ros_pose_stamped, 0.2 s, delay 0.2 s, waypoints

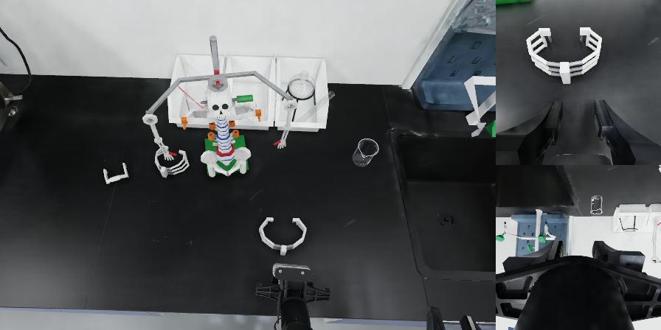R 204 -333 274, 87 -17 -47, 17 98 -4, 33. L 311 -113 25, 72 -5 -69, -5 -100 2, 35. Camera 170 -13 839, 47 2 -88, 4 -100 0
right_pose: {position: {x: 0.2038, y: -0.3326, z: 0.2744}, orientation: {x: 0.061, y: 0.856, z: -0.062, w: 0.510}}
right_gripper: {position: 0.0328}
left_pose: {position: {x: 0.3108, y: -0.1126, z: 0.0249}, orientation: {x: 0.920, y: -0.018, z: 0.392, w: 0.019}}
left_gripper: {position: 0.0348}

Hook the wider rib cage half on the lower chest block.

right_pose: {position: {x: 0.2101, y: -0.3311, z: 0.2667}, orientation: {x: 0.061, y: 0.864, z: -0.053, w: 0.496}}
right_gripper: {position: 0.0341}
left_pose: {position: {x: 0.3175, y: -0.0973, z: 0.0570}, orientation: {x: 0.907, y: -0.001, z: 0.421, w: 0.001}}
left_gripper: {position: 0.0336}
